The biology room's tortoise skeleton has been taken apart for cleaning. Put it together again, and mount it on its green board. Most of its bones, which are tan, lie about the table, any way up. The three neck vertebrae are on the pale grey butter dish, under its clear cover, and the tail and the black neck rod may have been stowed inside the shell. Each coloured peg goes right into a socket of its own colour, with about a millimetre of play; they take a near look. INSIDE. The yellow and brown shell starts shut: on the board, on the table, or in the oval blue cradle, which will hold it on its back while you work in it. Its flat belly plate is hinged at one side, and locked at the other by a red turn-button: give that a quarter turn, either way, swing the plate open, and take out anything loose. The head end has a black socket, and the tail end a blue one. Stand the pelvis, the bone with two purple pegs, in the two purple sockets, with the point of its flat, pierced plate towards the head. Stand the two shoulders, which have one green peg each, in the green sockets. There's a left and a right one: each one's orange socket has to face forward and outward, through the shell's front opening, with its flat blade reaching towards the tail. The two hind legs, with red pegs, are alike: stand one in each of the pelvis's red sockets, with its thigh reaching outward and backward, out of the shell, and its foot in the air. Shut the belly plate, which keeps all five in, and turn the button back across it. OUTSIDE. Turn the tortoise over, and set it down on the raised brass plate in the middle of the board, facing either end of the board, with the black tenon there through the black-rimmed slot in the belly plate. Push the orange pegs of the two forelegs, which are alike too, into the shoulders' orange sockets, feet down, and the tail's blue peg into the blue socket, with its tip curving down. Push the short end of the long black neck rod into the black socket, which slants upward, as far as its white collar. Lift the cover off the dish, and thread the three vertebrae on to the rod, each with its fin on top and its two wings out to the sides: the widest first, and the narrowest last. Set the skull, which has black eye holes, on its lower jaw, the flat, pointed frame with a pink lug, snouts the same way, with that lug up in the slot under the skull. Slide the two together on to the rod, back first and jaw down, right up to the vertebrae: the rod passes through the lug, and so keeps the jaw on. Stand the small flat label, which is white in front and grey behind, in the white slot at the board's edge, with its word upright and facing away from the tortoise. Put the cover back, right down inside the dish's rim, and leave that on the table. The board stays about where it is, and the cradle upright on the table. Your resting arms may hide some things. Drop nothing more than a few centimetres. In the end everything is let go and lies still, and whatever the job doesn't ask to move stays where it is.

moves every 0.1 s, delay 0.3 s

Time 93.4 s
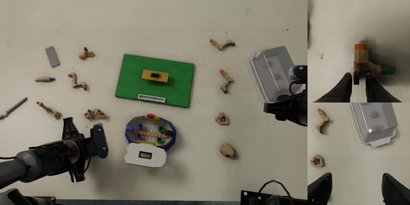C571 R575671307501592540600501494061 L446715292500595530521530407018

L499500500500500500495
L500500500500500500495
L500500500500500500495
hold
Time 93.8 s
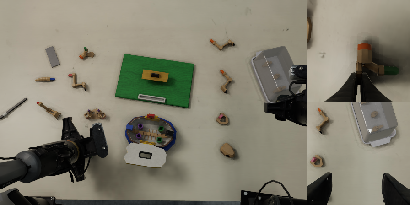C571 R575671307501592540600501494061 L445715293499595531523531407005

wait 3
R495501501499502503500 L500492500
R489501502498505507500 L500484501
R474502505496512516488 L506473505504508502495
R460503507493518525488 L512465510507515503495
R447502507489524531494 L521461515512527506495
R441502506485527534500 L528460518515535509495
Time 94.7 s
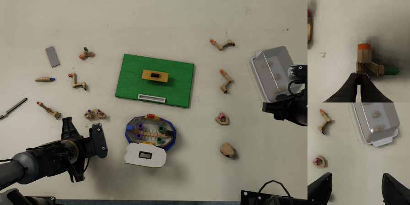C571 R573671307499592540600505491058 L446713292500595531521530407006

R438501503480528534500 L532458518518539510495
R438499500478528533500 L534455519521541511495
R437497497475528532500 L536451516523540511495
R437496495472528530500 L537448514525539512495
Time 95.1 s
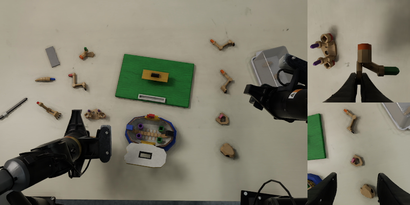C571 R557672309479592533588532465049 L452702296504591541492541409006

R438494492469527528489 L537443511527537512495
R438492490467526526489 L537440508528536511495
R440491488465525524494 L533443505526531509495
R440490486463524522500 L528447502524526507495
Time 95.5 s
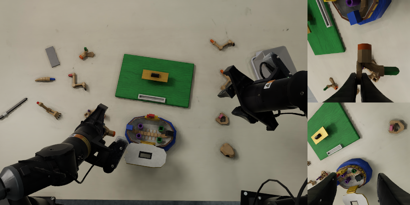C571 R539671309459589522562545436049 L462691301516582554454555430006

R442489484461523520500 L519459501518518505495
R442487482459521518500 L513469501513511503495
R445487481458520515500 L506479502508505501495
R447487481458518513500 L503485502505502500495
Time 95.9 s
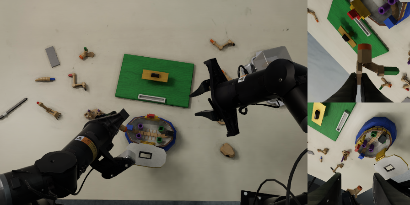C571 R517668306439579506525526407039 L474674302532567567427562473006

R453496483467513509500 L501488502504501499495
R457505485476509507500 L501489502503500499495
R467511490486505504500 L501490502
R475513495493503502500 L500490502
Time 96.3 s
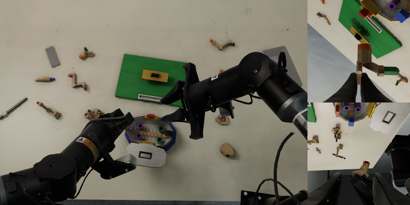C571 R502664302428569493503492400039 L477670302535564569423562482006

R486511498495502500500 L500492501
R494508498496501500500 L500495501
R498505498496500500500 L500498500
R499504498496500500500
